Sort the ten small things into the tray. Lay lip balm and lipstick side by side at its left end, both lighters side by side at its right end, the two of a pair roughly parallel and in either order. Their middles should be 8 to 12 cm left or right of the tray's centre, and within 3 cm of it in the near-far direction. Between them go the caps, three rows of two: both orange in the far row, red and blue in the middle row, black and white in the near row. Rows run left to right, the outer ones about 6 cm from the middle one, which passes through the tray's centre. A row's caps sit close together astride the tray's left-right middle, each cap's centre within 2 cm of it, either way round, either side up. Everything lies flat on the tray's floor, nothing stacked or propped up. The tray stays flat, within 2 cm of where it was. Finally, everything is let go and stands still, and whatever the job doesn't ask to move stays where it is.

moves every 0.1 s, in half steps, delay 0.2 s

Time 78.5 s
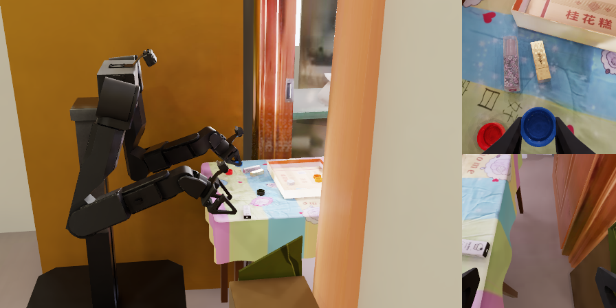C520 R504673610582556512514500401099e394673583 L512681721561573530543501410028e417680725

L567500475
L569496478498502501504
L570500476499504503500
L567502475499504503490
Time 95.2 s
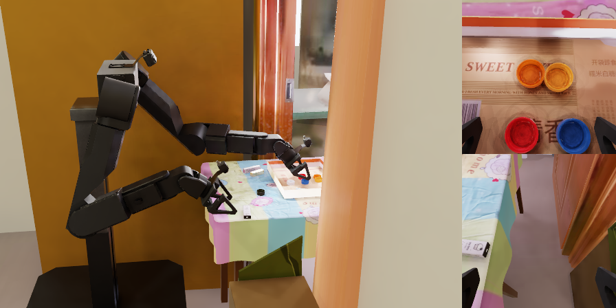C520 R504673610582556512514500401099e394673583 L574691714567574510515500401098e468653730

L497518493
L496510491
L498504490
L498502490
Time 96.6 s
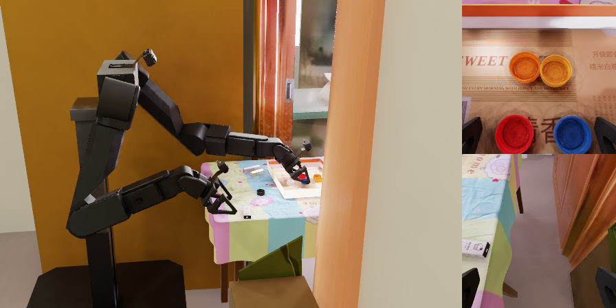C520 R504673610582556512514500401099e394673583 L574694714566574511515501401098e468653730

L500500500500500500461
L500500500500498500461
L499500498500500500475
L499502498500500500495
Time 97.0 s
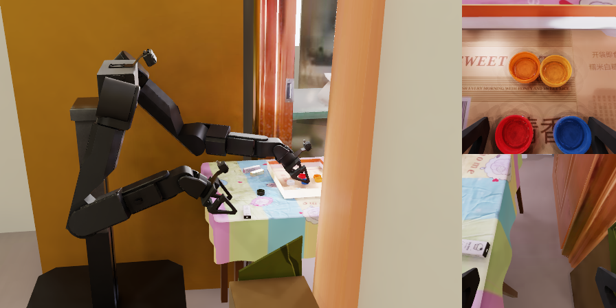C520 R504673610582556512514500401099e394673583 L574694714566574510515501401065e468653730

hold
hold
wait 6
L500500500500500500512
L500500500500500500512
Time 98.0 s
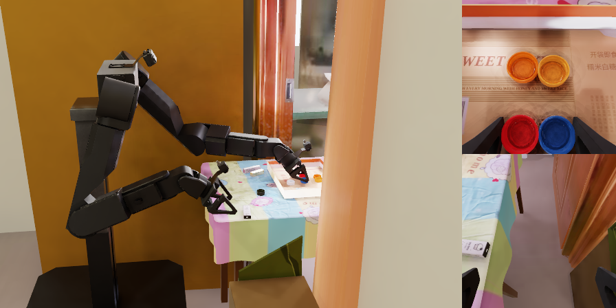C520 R504673610582556512514500401099e394673583 L574694714567574510515500401059e468653729

L500500500500500500507
hold
hold
hold
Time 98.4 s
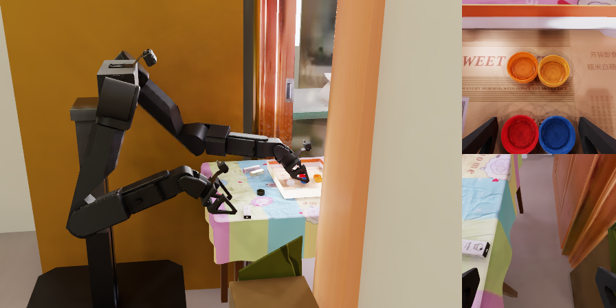C520 R504673610582556512514500401099e394673583 L574694714567574510515500401070e468653729

L511488502501500491500
L523476504503500480500
L525470503503500475500
L525472503504500477500
L481464505501492491500
L439456508498482505500
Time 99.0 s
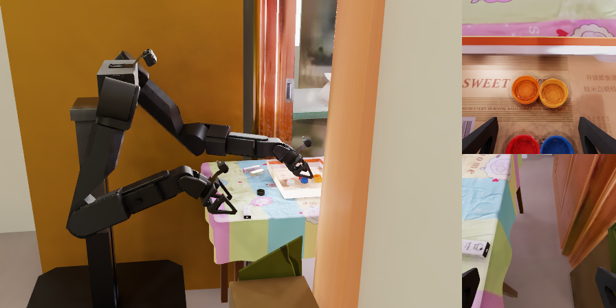C520 R504673610582556512514500401099e394673583 L579688715578561512516500401070e466654729

L426448502495484498500
L433450510498486494500
L440462516501488497500e461524527
L437476513500488500500e463522527
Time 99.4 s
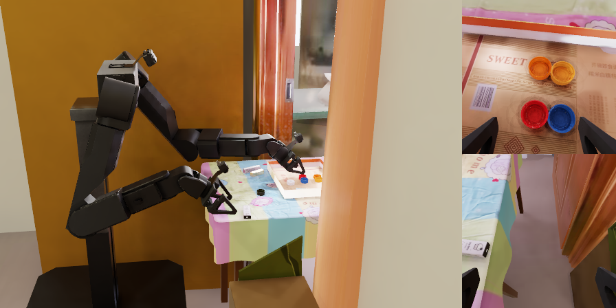C520 R504673610582556512514500401099e394673583 L566684717572567521529499404070e460660730

L433478515502488499500
L435482514499490498500
L432488513498490501500
L430488518500486500500
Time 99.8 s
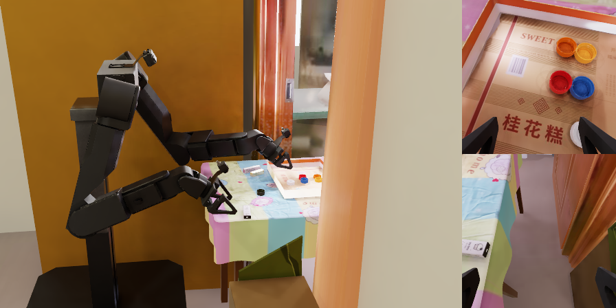C520 R504673610582556512514500401099e394673583 L553682719567569527539499408070e453665732

L435488514500488500500
L431496511499490503500
L435498516500488500500
L440500516500490500500
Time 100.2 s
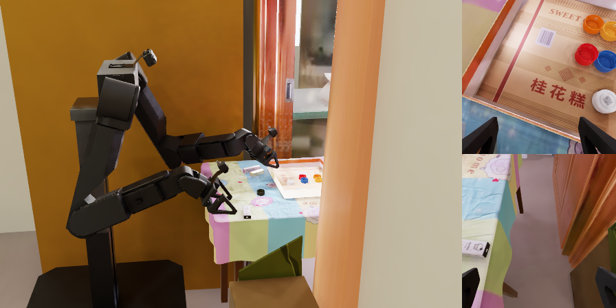C520 R504673610582556512514500401099e394673583 L539682722561572534549499413070e445669734

L459500509500494500500
L471500509502496499500
L476504509502494499500
L474510510500494500500e474512493
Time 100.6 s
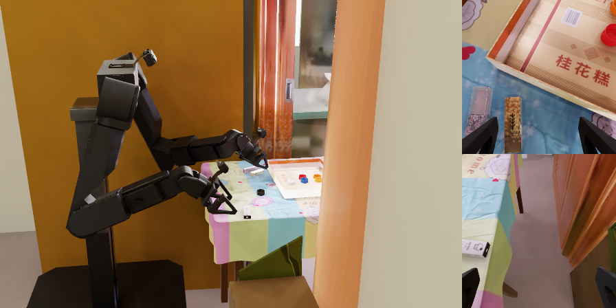C520 R504673610582556512514500401099e394673583 L531684724557573537555499417070e439672734

L477510507e475512490
L481506505498496501500
L487498499
L490496497497496499500
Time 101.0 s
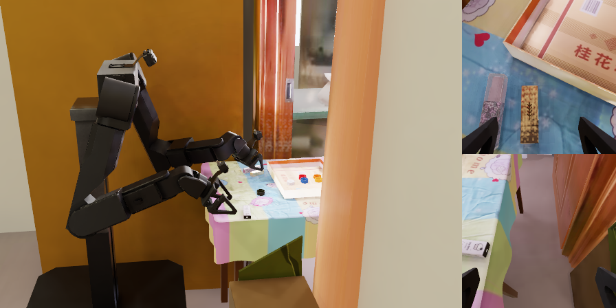C520 R504673610582556512514500401099e394673583 L526688727554574540558501419070e435674733

L487500500
L487502499499496498500
L489502498
L496498495
